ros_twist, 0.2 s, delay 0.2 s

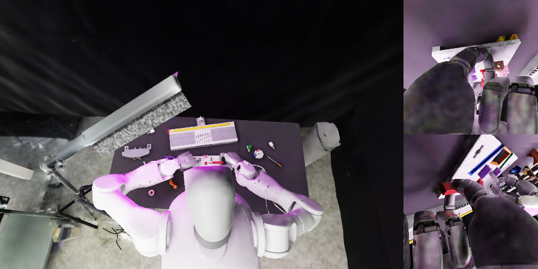R 385 -68 35, 5 49 -87, -100 8 0, 9, tips -39 -87 194, -40 -103 194, -26 -79 97, -5 -80 91, 14 -85 82. L 374 89 22, 19 -20 -96, 65 -71 27, 0, tips -35 97 185, -37 104 187, -22 83 95, -3 85 90, 15 90 78. Camera 7 29 1301, 40 1 -91, 1 -100 -1

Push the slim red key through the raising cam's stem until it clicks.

right_twist: {linear: {x: 0.000, y: 0.000, z: 0.000}, angular: {x: 0.00, y: 0.00, z: 0.00}}
right_gripper: {position: 0.000}
right_thumb: {thumb_x: 0.000, thumb_y: 0.000, thumb_z: 0.000}
right_index: {index_x: 0.000, index_y: 0.000, index_z: 0.000}
right_middle: {middle_x: 0.000, middle_y: 0.000, middle_z: 0.000}
right_ring: {ring_x: 0.000, ring_y: 0.000, ring_z: 0.000}
right_little: {little_x: 0.000, little_y: 0.000, little_z: 0.000}
left_twist: {linear: {x: 0.001, y: -0.003, z: -0.014}, angular: {x: 0.00, y: 0.00, z: 0.00}}
left_gripper: {position: 0.000}
left_thumb: {thumb_x: 0.000, thumb_y: 0.000, thumb_z: 0.000}
left_index: {index_x: 0.000, index_y: 0.000, index_z: 0.000}
left_middle: {middle_x: 0.000, middle_y: 0.000, middle_z: 0.000}
left_ring: {ring_x: 0.000, ring_y: 0.000, ring_z: 0.000}
left_little: {little_x: 0.000, little_y: 0.000, little_z: 0.000}
